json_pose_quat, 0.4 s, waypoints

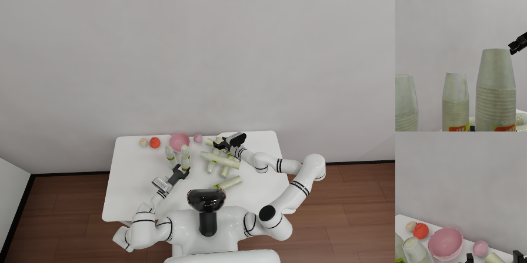R 463 -101 337, 68 45 -57, 48 -87 -11, 59. L 379 106 192, 77 -63 -4, -63 -77 -2, 48. Camera -124 31 1406, 52 -1 -85, -5 -100 -2
{"right": {"position": [0.463, -0.101, 0.337], "rotation": [0.163, -0.864, -0.198, -0.434], "gripper": 0.059}, "left": {"position": [0.379, 0.106, 0.192], "rotation": [0.227, 0.675, -0.248, 0.656], "gripper": 0.048}}

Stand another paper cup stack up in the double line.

{"right": {"gripper": 0.060}, "left": {"position": [0.380, 0.104, 0.175], "rotation": [0.231, 0.672, -0.245, 0.660], "gripper": 0.042}}
